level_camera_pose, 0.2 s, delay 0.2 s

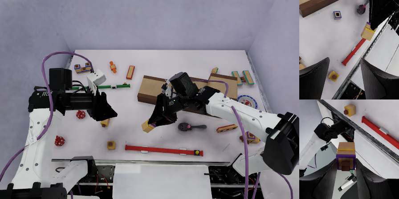R 1 662 285, -79 62 -6, 62 78 -6, 31. L -156 593 307, 79 53 31, 55 -39 -73, 56. Camera 836, -2 86 51, 100 2 0
R500665321421562494562578494031 L461648327579553531555461427056

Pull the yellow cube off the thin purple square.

R496651325410542493543586472000 L470642323593535509525455414055
